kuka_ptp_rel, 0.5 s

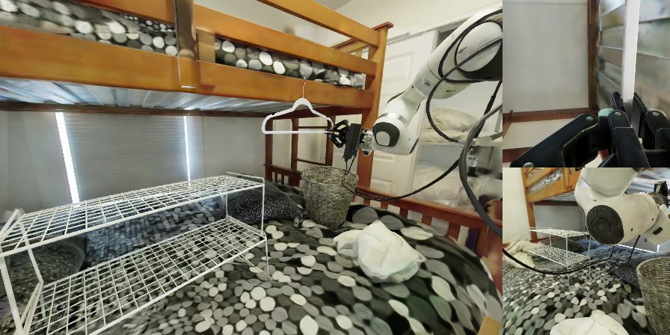R joints -4 9 -30 -112 131 122 -45, 708 -291 513, 98 13 13, -13 -3 99, 11. Camera 70 526 539, 84 -50 -20, -51 -86 -1

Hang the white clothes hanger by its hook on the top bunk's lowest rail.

PTP_REL {A1 0.23, A2 -0.07, A3 -0.36, A4 -0.04, A5 -0.17, A6 -0.09, A7 -0.25}
GRIP(0.2)
